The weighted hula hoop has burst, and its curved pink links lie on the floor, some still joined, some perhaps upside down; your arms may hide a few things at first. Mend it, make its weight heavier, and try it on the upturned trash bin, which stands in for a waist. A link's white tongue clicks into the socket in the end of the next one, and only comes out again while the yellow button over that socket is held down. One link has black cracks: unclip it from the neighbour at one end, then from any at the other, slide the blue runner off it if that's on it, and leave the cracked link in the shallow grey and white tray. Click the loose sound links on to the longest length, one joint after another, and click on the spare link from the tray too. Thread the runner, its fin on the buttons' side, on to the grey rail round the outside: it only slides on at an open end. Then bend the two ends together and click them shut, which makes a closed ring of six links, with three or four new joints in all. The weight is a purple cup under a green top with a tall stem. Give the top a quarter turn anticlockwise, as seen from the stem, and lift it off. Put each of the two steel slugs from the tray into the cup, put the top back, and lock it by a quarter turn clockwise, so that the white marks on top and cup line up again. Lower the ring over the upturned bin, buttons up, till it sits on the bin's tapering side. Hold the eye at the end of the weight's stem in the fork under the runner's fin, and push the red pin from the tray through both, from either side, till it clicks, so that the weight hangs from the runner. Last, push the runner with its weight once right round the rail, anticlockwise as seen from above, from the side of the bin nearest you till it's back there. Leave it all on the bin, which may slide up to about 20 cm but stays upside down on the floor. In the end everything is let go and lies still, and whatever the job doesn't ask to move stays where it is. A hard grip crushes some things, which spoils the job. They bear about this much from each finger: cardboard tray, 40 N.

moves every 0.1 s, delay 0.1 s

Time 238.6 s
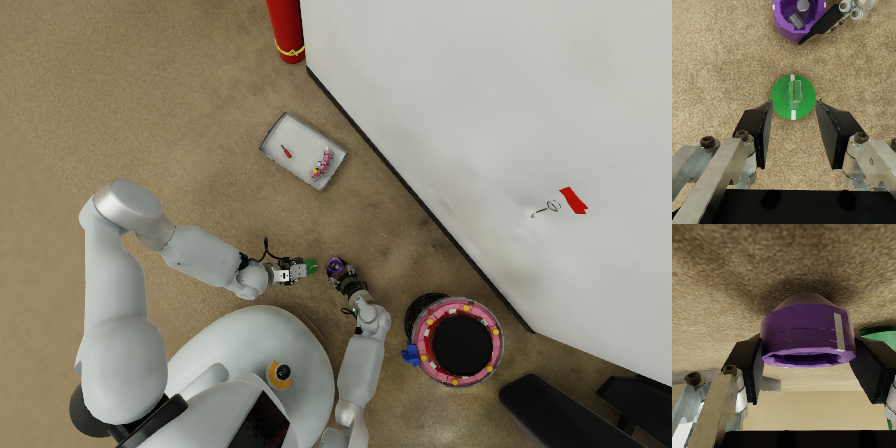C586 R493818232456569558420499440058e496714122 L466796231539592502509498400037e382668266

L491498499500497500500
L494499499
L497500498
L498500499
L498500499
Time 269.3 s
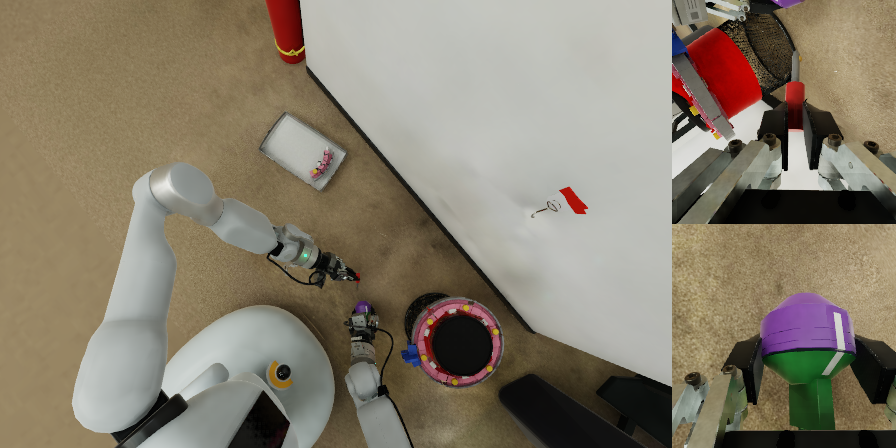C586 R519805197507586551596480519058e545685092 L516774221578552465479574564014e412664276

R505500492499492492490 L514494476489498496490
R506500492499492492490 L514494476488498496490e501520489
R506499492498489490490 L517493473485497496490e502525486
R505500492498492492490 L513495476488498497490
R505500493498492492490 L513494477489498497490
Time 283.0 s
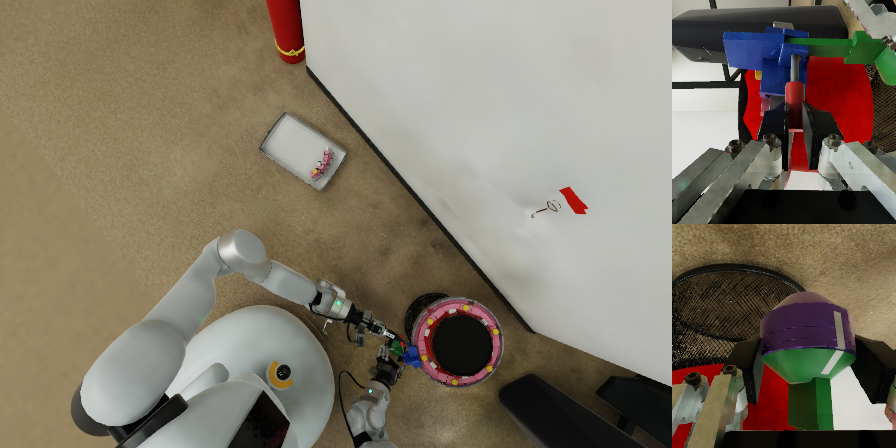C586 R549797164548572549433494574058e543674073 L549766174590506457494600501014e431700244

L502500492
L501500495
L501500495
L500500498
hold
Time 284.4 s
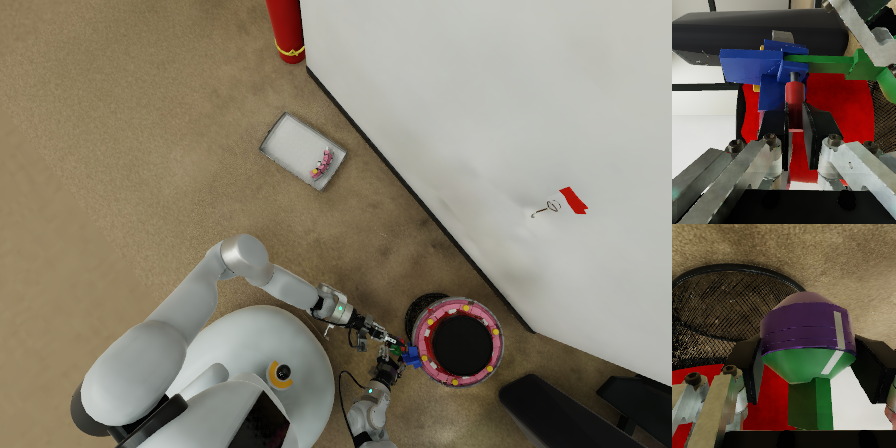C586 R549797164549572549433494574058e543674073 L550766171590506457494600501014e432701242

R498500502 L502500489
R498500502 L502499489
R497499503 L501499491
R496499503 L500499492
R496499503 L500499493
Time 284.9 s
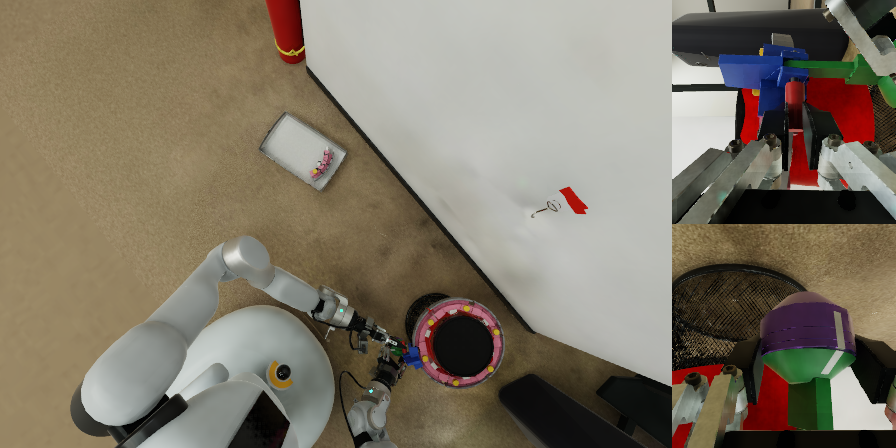C586 R550797163549572549434495575058e543674073 L551766169590506457494600502014e433701241

R496499503 L500499494
R497500502 L499500495
R498500502 L499500495
R498500502 L499500495
R497500502 L499500495
R497500502 L499500495
R498500502 L499499495
R498500502 L500499495
R497500502 L500500495
R497500502 L499500495
R498500502 L499499495
R498500502 L499499495499501501514
R497500502 L499500495499501501509
R498500501 L500499496499501500506
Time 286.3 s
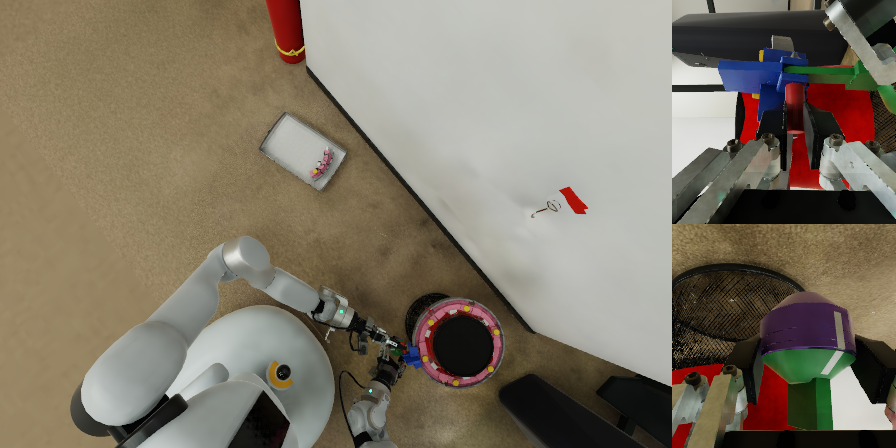C586 R549796165548572550433493574058e543674073 L551766168590506457494600501019e433701241

R503501495
R502501495
R502501495
R502501496 L500500501500500500507
R501501498 L500501501500500500507
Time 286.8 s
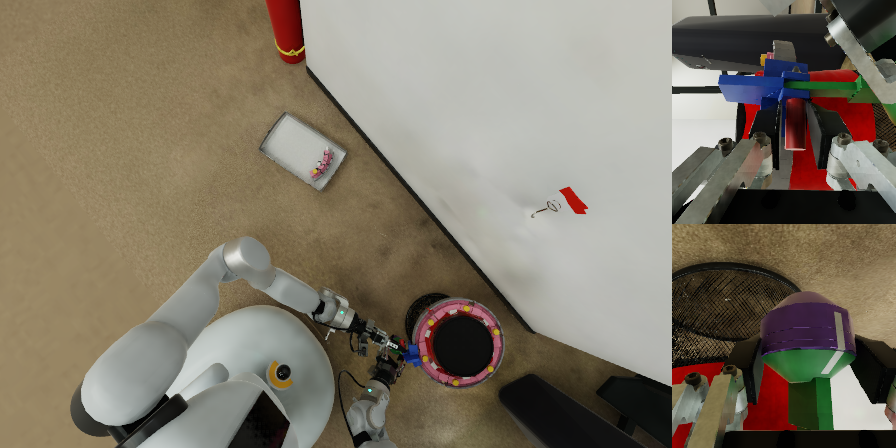C586 R549796165548572550433493574058e543674073 L551766167590506456494600500024e433701241

L500501501500500500505
hold
hold
hold
hold
R500500500501499500514 L495499503
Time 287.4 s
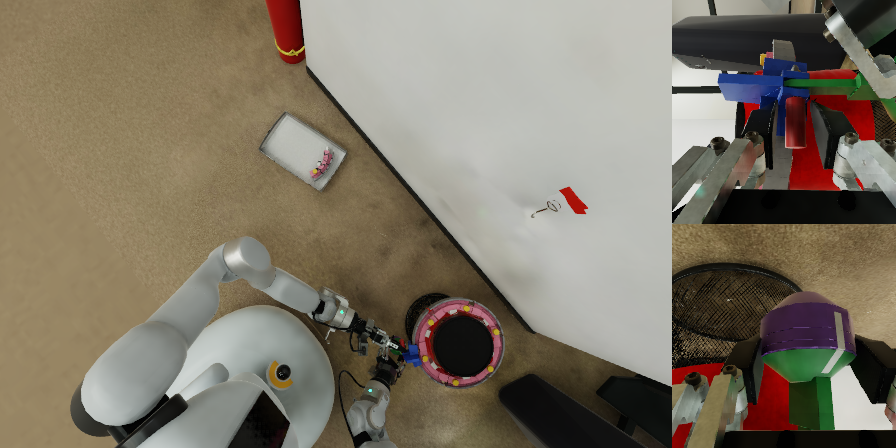C586 R549796164548572550433494574058e543674073 L551766167590506456494600501029e432701242

R500500500501499500510 L489499505
R501500499500500499523 L478500512
R500501499500500499517 L470499517
R498501500500500500511 L475500514
R498499499 L477497515
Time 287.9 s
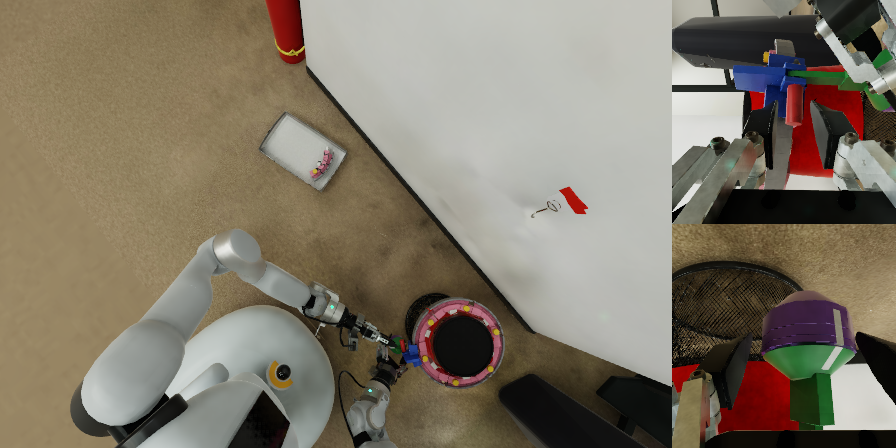C586 R549796164548572550433494574082e543674073 L541766173590506456493600501029e426699247

R498498498 L475493518
R498497498 L472495524
R493490492 L476491525
R488481488 L478488526e474486517
R489486490 L486491518e480490511
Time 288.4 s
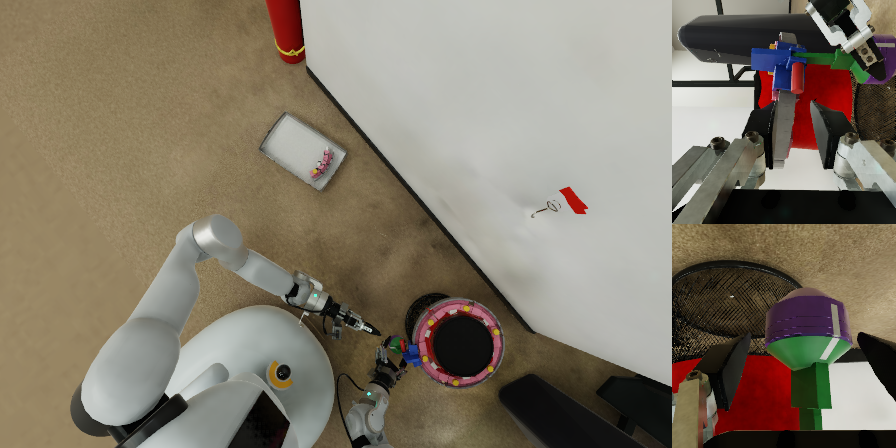C586 R548794162549572550433494574082e543672071 L529763182589506456494600500029e417694253

R488481492500500502481 L494495512
R487473489499500502481 L496495505
R486473489498500502486 L496496507
R488470495497500503474 L498497505
R492466497495500505477 L500498503
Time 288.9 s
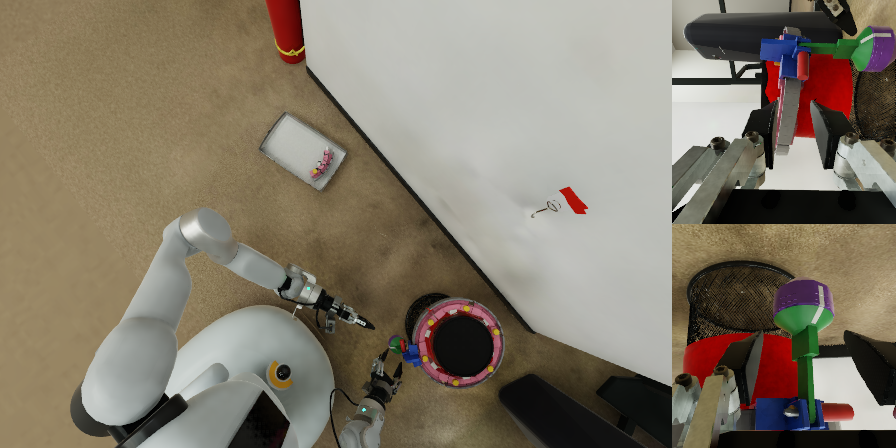C586 R541781155546576546433495574057e544662065 L525761186590506456493600500029e412691256

R496468502496501504484 L501498503
R499466505496501504473 L501499503
R499464504494501506477 L501499503
R503465506495500504484 L501499503
R502464508495500504477 L501499502
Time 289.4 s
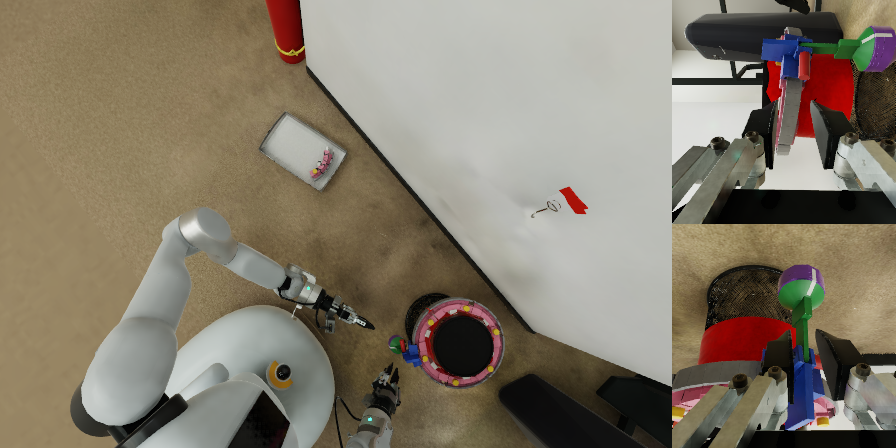C586 R540765154539585537435497576020e546651061 L525760186590506456494600500029e411691257

R501463504493501506480
R503465508496501504490
R509468514495501504500
R511471516492501507500
R514476520496500503500
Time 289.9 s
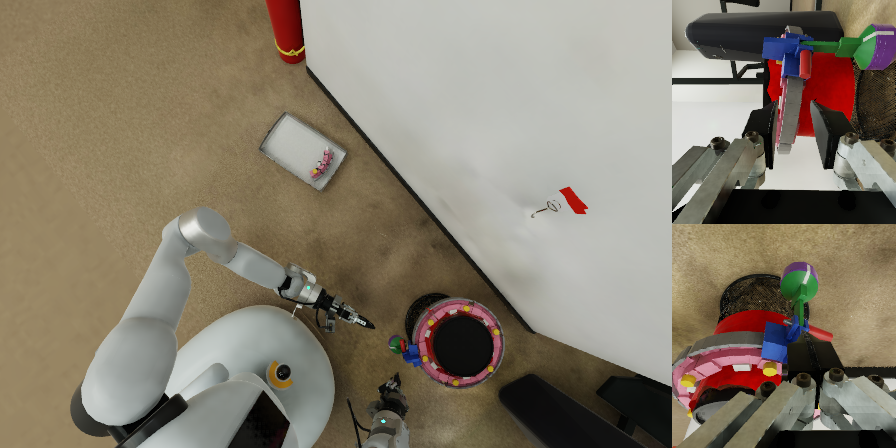C586 R540751155527594522437501577000e548646062 L525760187590506456494600500029e411691257

R516487519497500501500
R514496516496500502500
R518495518497501501500
R514497513497501502500
R512497511497501501500
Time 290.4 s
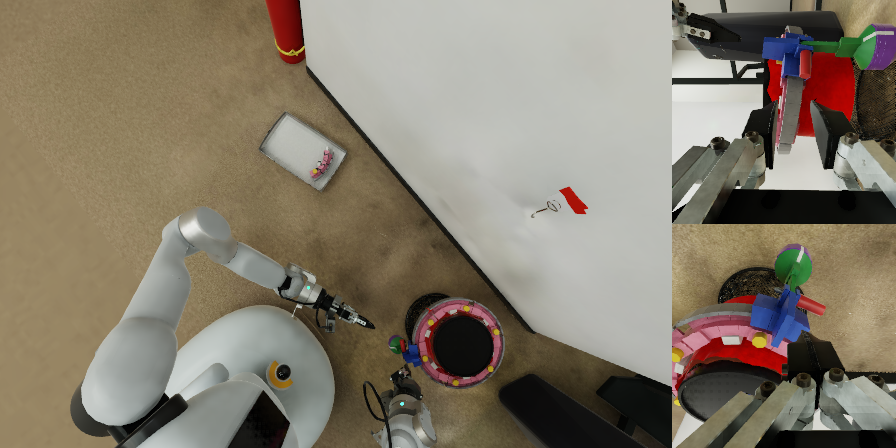C586 R545747163522596516436502577000e553651069 L525760187590506456494600500029e411691257

R510498507
R507498507499500500500
R506499505e506497508
R508498507499500501500e507497510
R507499507
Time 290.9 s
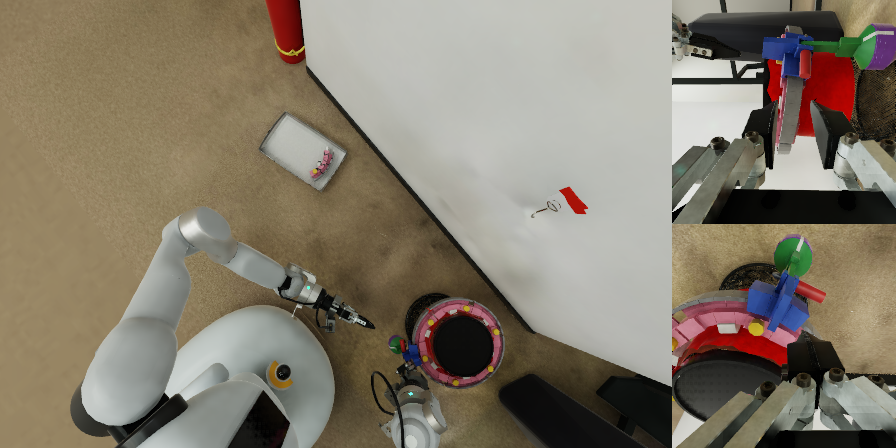C586 R547746166520597513437503577000e555652074 L525760187590506456494600500029e411691257

R508499507498501500500
R505500504
R504499503
R503499501e502495501
R502499501
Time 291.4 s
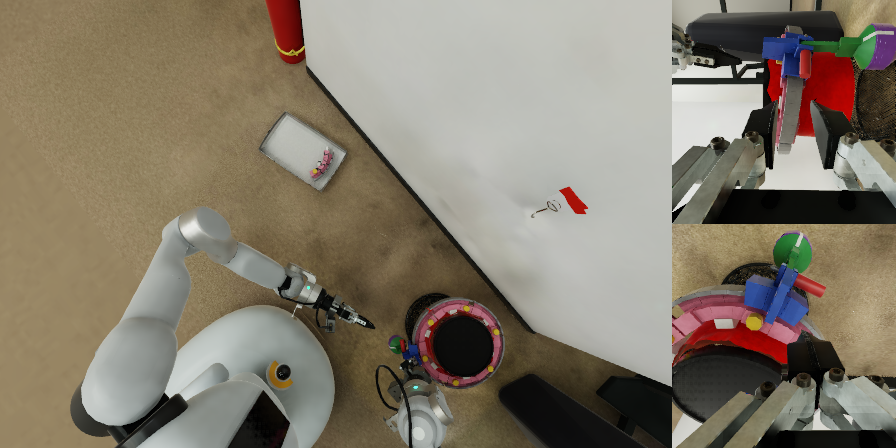C586 R549746167520597511437504578000e557653077 L525760187590506456494600500029e411691257

R502499500
hold
hold
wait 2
R501505501
R502510502
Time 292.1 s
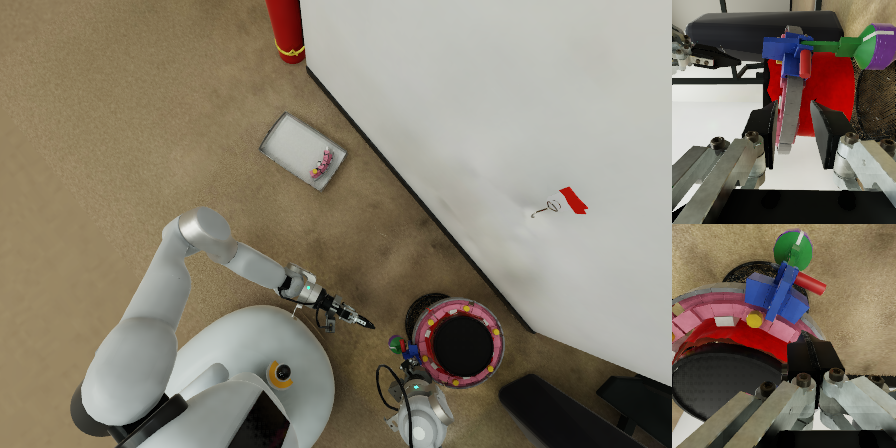C586 R550747168521597511437505578000e557652077 L525760187590506456494600500029e411691257

R500516502
R500518500
R499517499
R499510500
R499508499e502497502
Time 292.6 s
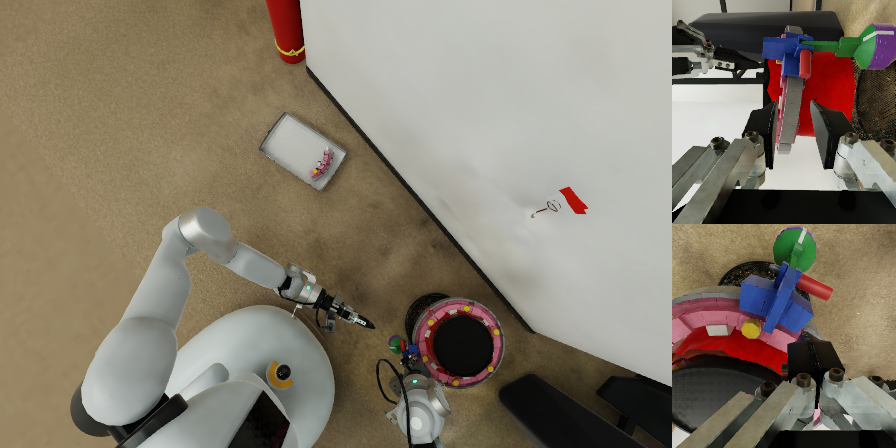C586 R550753168521597510437505578000e557654078 L525760187590506456494600500029e411691257

R499508498e502496501
R501507497
R501506497
R500506498
R499505496
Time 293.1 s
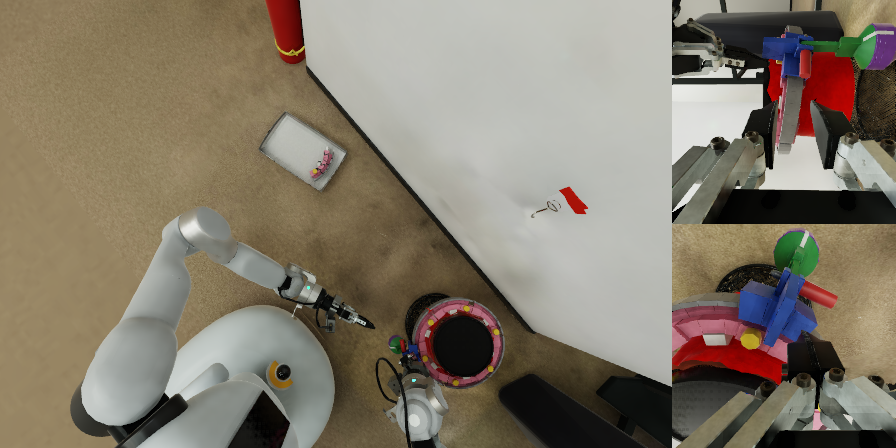C586 R551757167521597511437505578000e558653078 L525760187590506456494600500029e411691257

R500504495
R500502497
R499501499
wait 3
R500502494
R501503489501499501500
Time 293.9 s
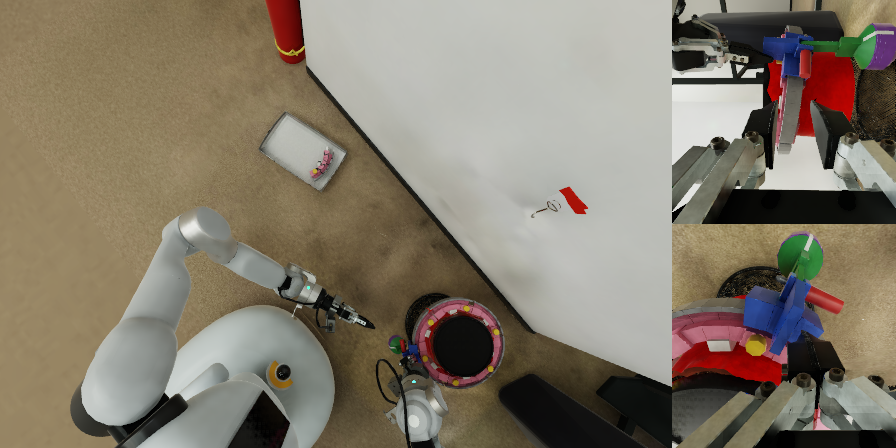C586 R551758165521597511437504578000e557652076 L525760187590506456494600500029e411691257

R504503481
R506503476
R510503470
R513502468
R510501477
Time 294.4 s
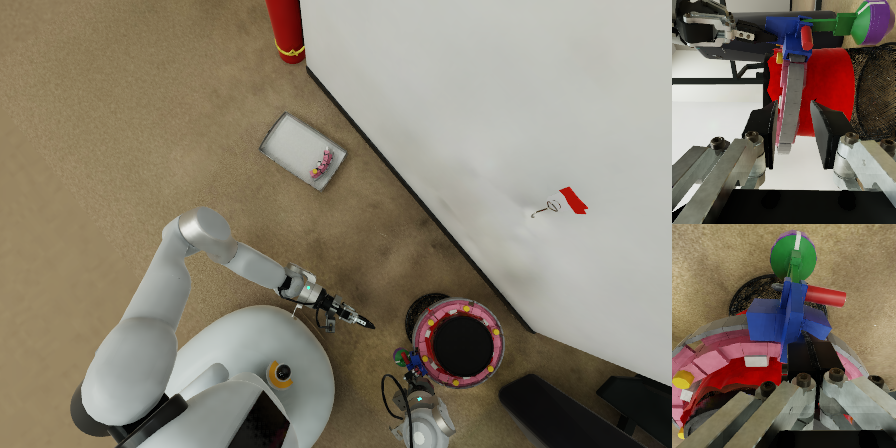C586 R556759153520597512437503577000e553646067 L525760187590506456494600500029e411691257

R513501479
R520501476
R523501474
R524501478
R527500480
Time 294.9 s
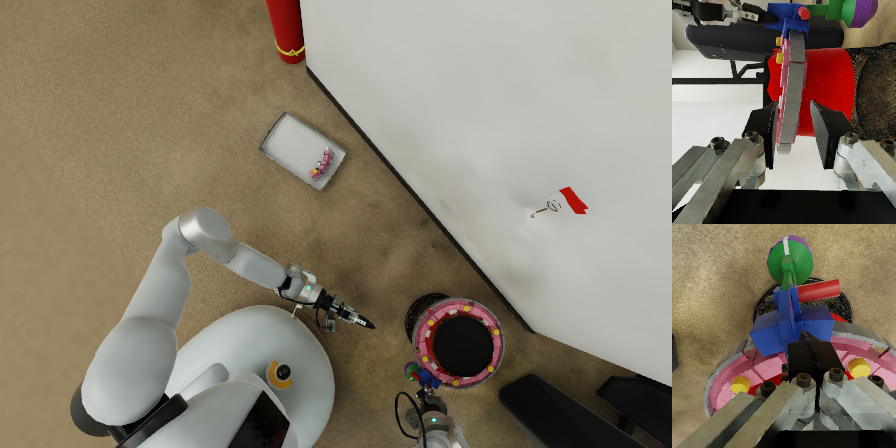C586 R563759143519597512436503577000e549638060 L525760187590506456494600500029e411691257

R528499482
R532498486
R535498488
R535498488
R535498492
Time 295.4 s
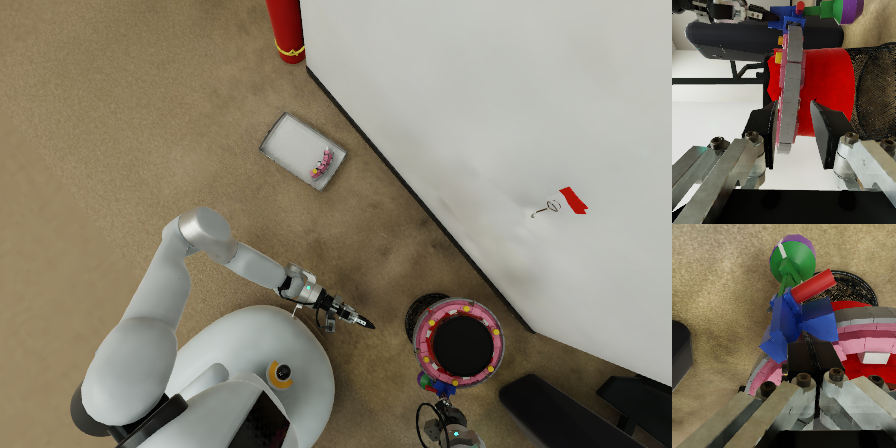C586 R578759135519597512436503577000e547636058 L525760187590506456494600500029e411691257

R537498496
R535497498
R534497502
R537497505
R535496506e511500513
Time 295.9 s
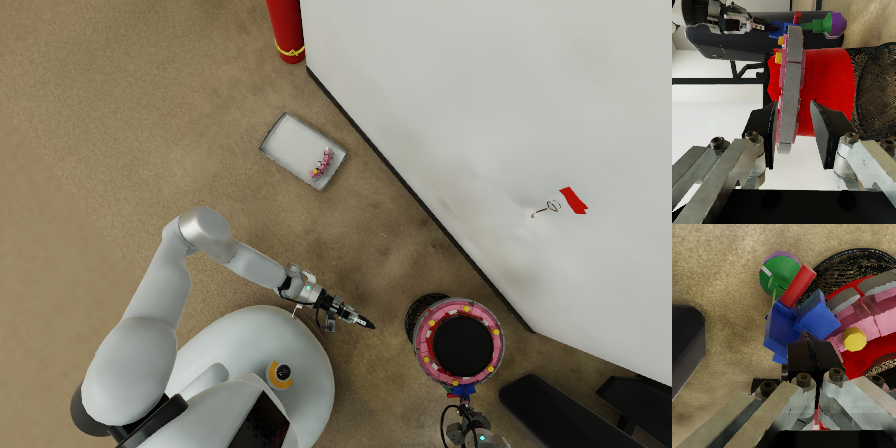C586 R593759135518598511436503577000e549637061 L525760187590506456494600500029e411691257

R535496509e513499516
R535497512
R531497512
R529497514
R531496520
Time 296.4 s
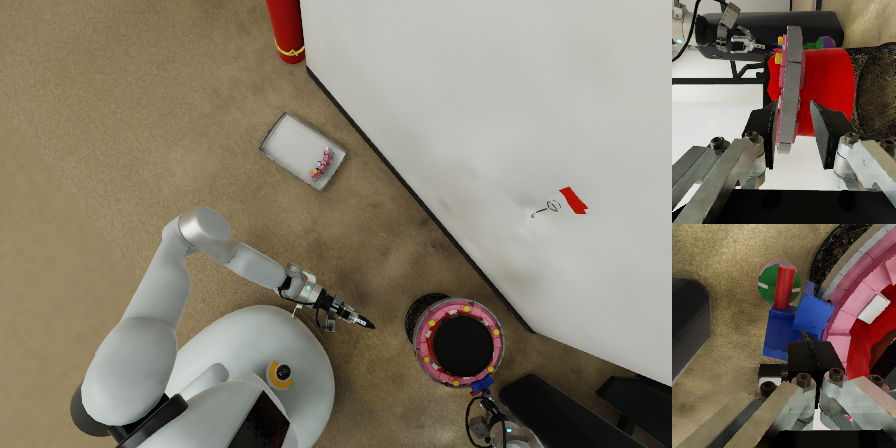C586 R607759140518598511436503577000e556638070 L525760187590506456494600500029e411691257

R529495520
R526496521
R525497525
R521496524
R519496524
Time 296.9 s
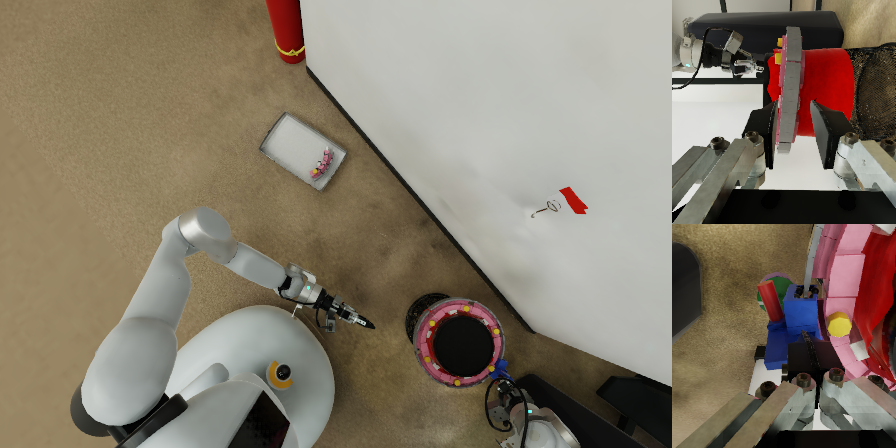C586 R618758151519597512436503577000e563638082 L525760187590506456494600500029e411691257

R517497529
R514496529
R511496529
R509497531e510491535
R507496530e509489534
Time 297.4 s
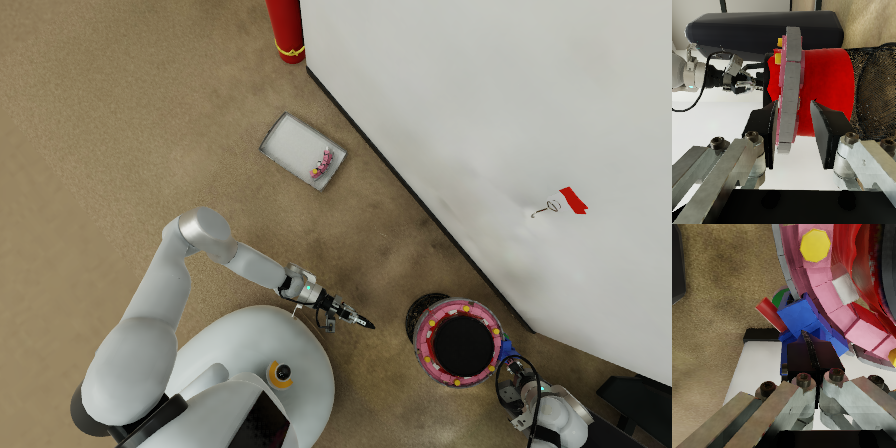C586 R624757167519598512437503578000e568637098 L525760187590506456494600500029e411691257

R505495530
R502497531
R498498532
R494498531e503489530
R490498531e502486533
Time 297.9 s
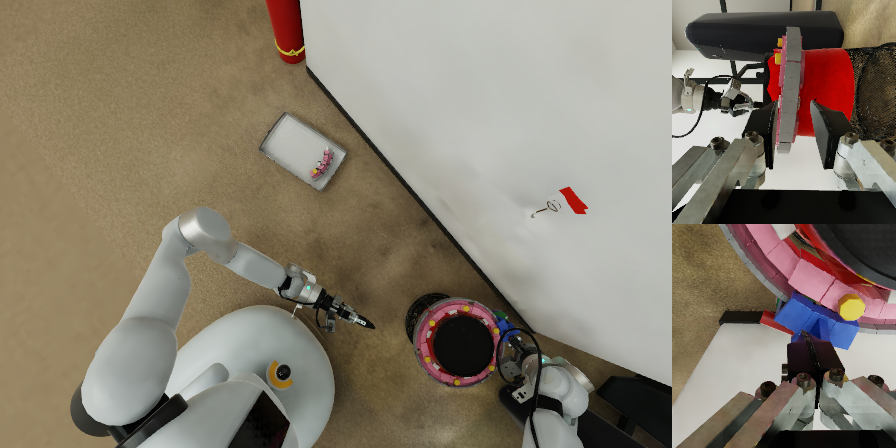C586 R623757182519597512437503578000e571635112 L525760187590506456494600500029e411691257

R492496527
R489497526
R485499527
R482499528e499490525
R476500526e499487524
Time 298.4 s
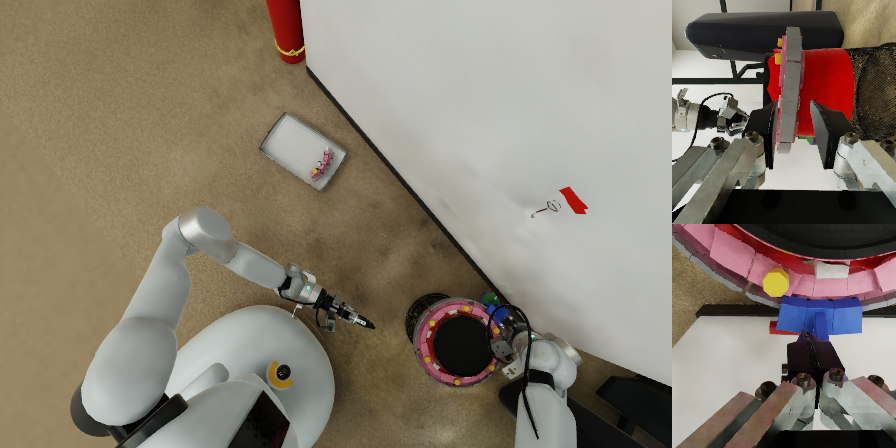C586 R617756196520597512438503578000e571631123 L525760187590506456494600500029e411691257

R475498523
R477499520
R472499519
R469499519e498490514
R468499518e497489516
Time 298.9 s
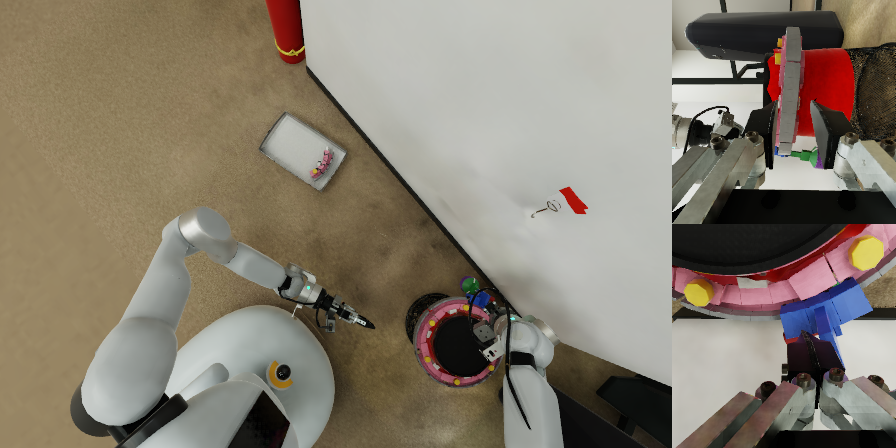C586 R607756204520597511438504578000e570628130 L525760187590506456494600500029e411691257

R468500512
R467501507
R467501508
R466500505
R463499502
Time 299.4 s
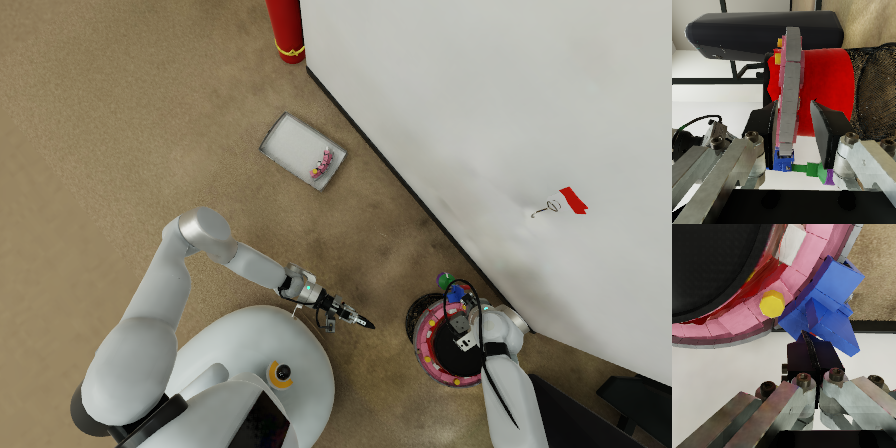C586 R590756209521597511437504578000e570625133 L525760187590506456494600500029e411691257

R465500501
R466500497
R465500492
R467501492e500494500
R467501488e500494498
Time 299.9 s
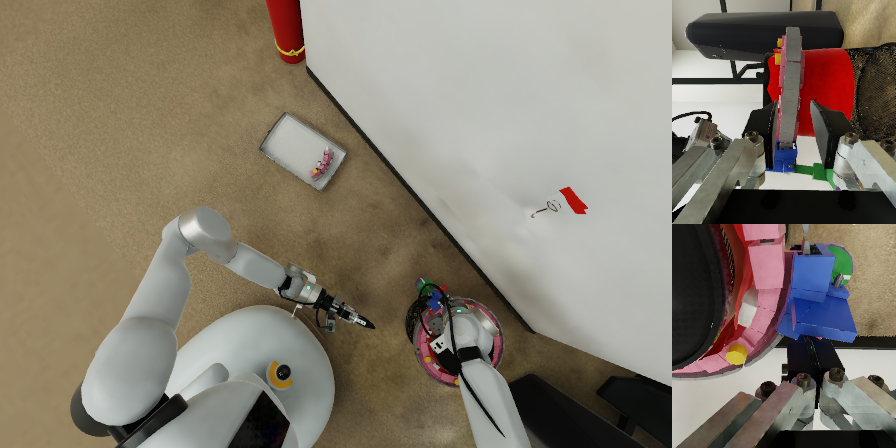C586 R574757206520597512437504578000e570624132 L525760187590506456494600500029e411691257

R468501484
R470502484
R471503479
R472502474
R474502475
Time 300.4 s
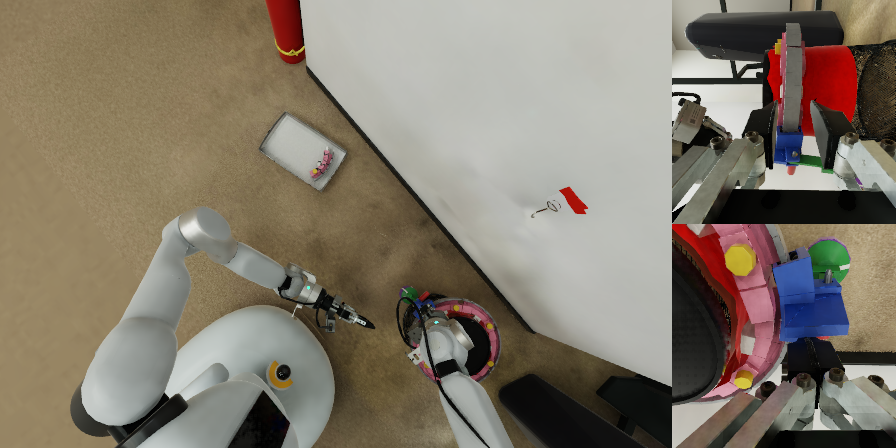C586 R561757198521597512437504578000e570623128 L525760187590506456494600500029e411691257

R478502475
R481501471
R482501472
R484501472
R488501468
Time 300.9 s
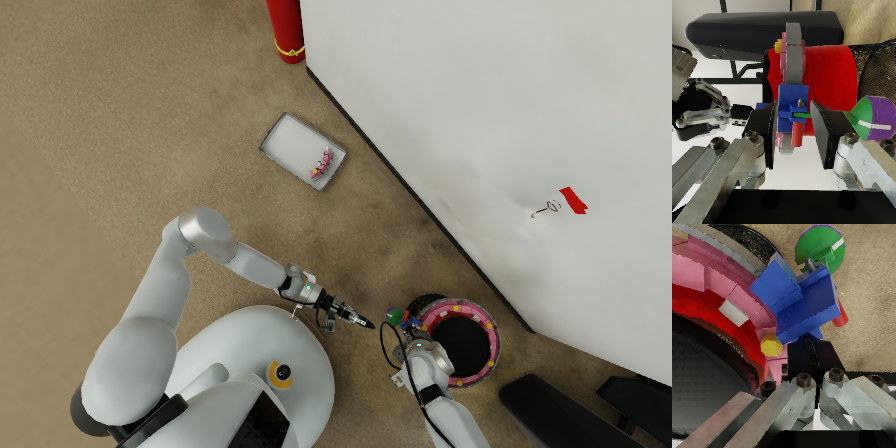C586 R553758185520597512437504577000e571622119 L525760187590506456494600500029e411691257

R490501470
R492501470
R496500467
R497501472
R499501475
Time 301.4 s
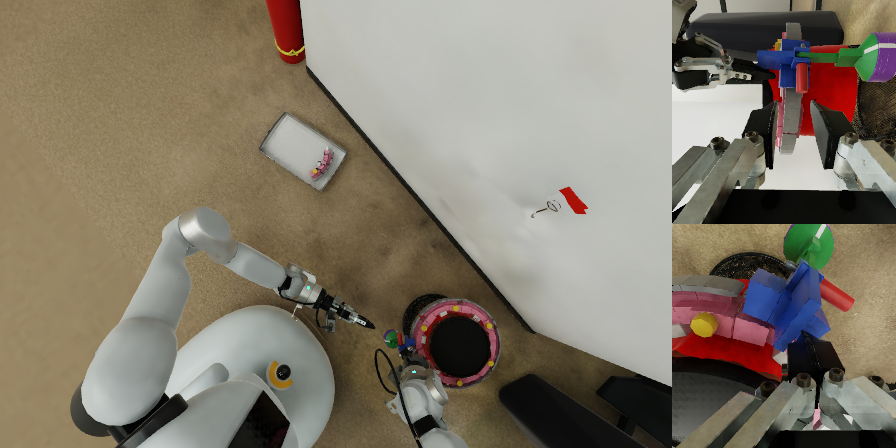C586 R551759169520597511437504578000e570621107 L525760187590506456494600500029e411691257

R503500475
R502500478
R502501482e497494489
R504499486e497494489
R505499485
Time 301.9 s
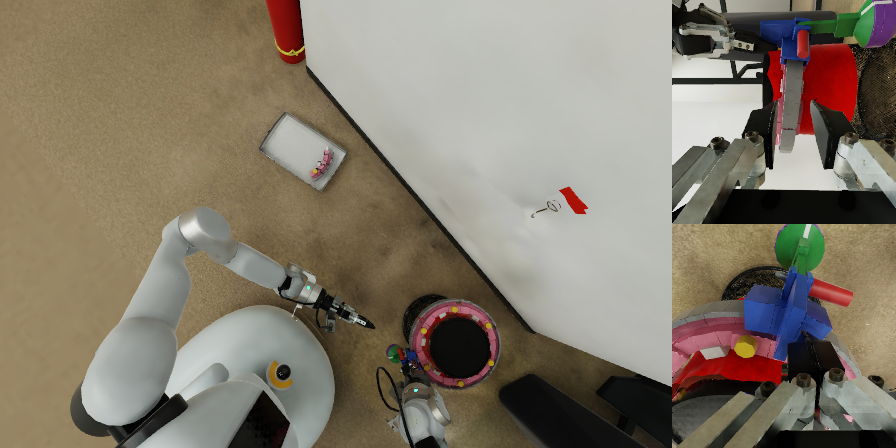C586 R553759159520597512437504577000e569619099 L525760187590506456494600500029e411691257

R502500491
R502500494
R503499494
R503499493
R503499493
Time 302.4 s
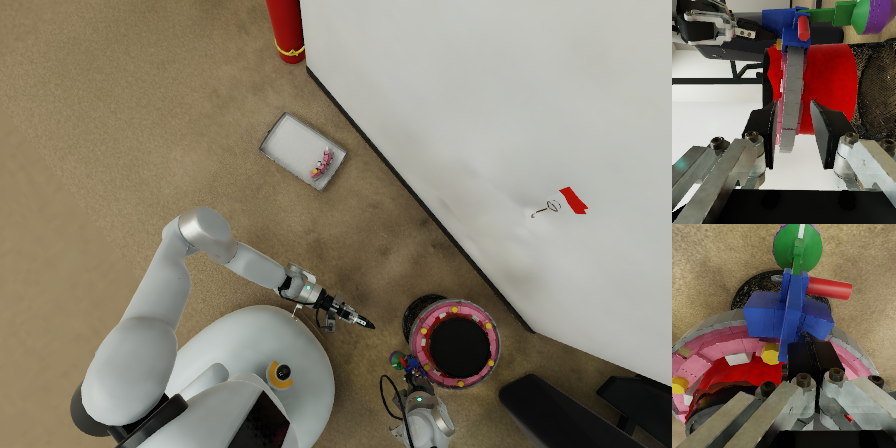C586 R554759155520597511437504577000e567618094 L525760187590506456494600500029e411691257

R501500496
R502500495
R503499495
R503500495
R501500498
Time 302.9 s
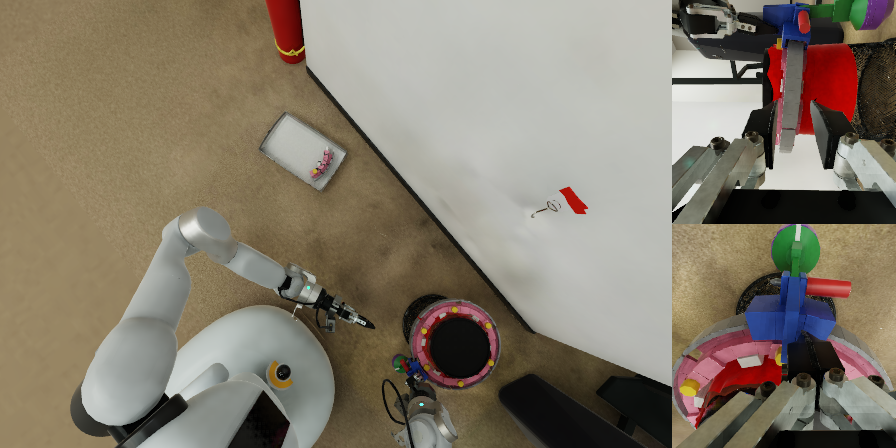C586 R555759153520597511437504577000e566618091 L525760187590506456494600500029e411691257

R501499500
hold
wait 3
R499497500
R497494501
R494488501500500500514
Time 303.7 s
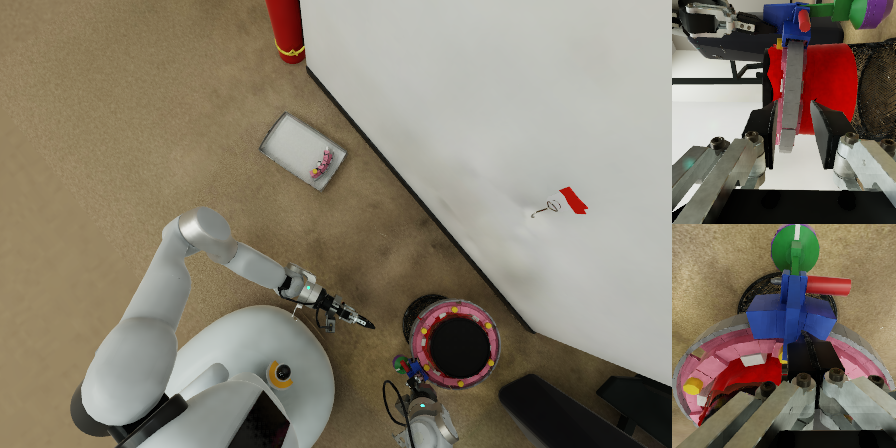C586 R555758152520597512437504577000e566617089 L525760187590506456494600500029e411691257

R492484501500500500506
R488475499500500500512
R485469497500500500508
R482461495501500501519
R480455493501500501514
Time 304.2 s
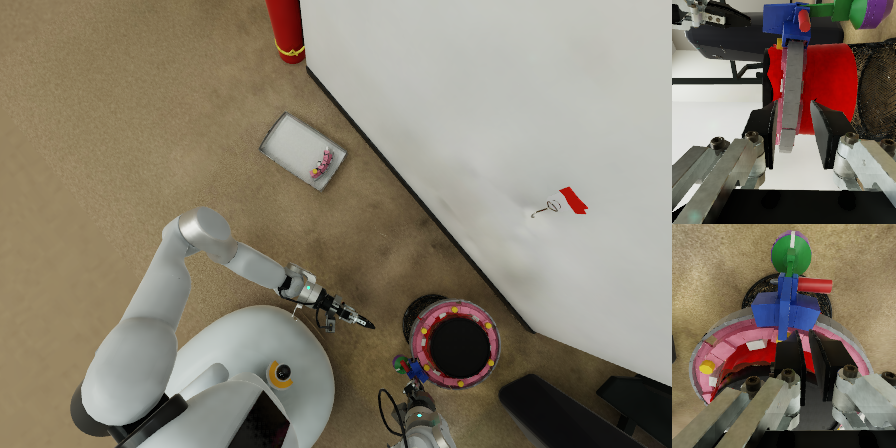C586 R550745150520597511437505578017e561614080 L525760187590506456494600500029e411691257

R481455493501500500513
R482457495501499500506
R486468497
R491477500
R495489499
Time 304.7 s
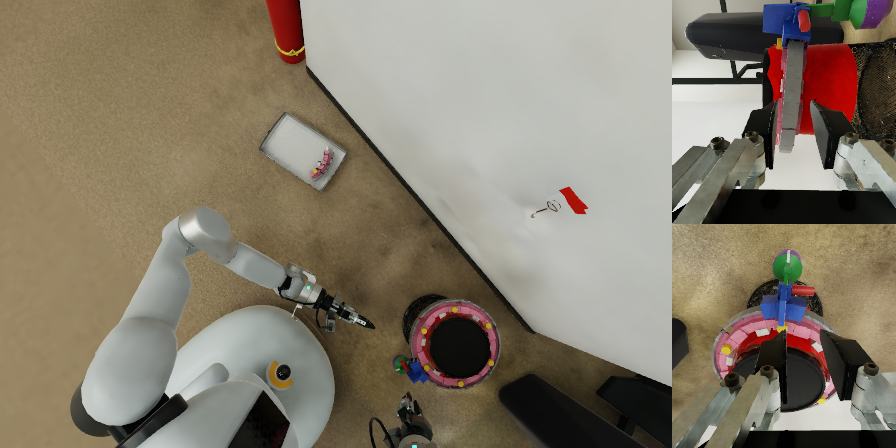C586 R543727146520597511437504578029e550615062 L525760187590506456494600500029e411691257

R498496501
hold
hold
hold
hold
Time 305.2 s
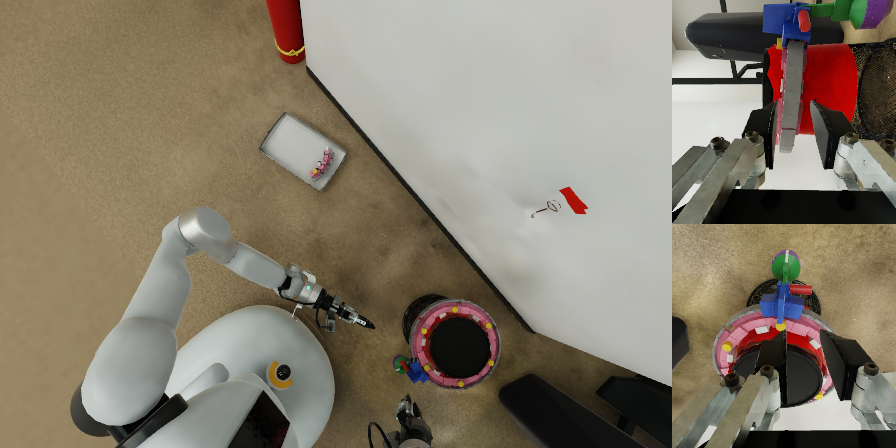C586 R543726147520597511437504578029e548616060 L525760187590506456494600500029e411691257

hold
hold
hold
hold
hold
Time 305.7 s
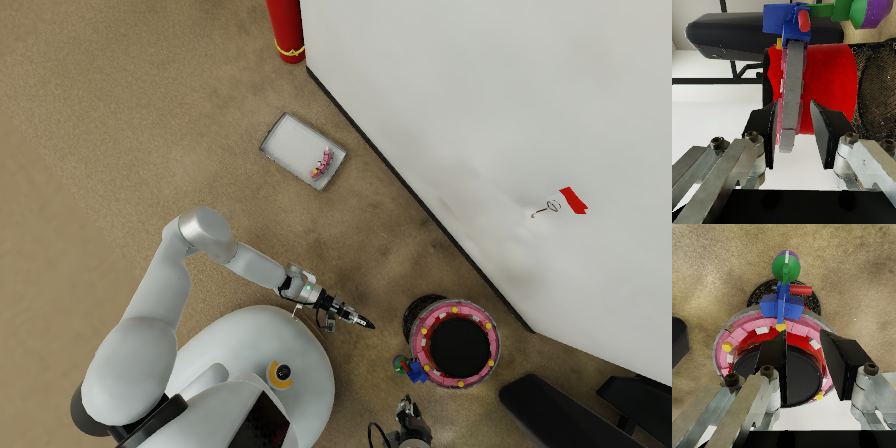C586 R543726147520597511437504578029e548616060 L525760187590506456494600500029e411691257

hold
hold
hold
hold
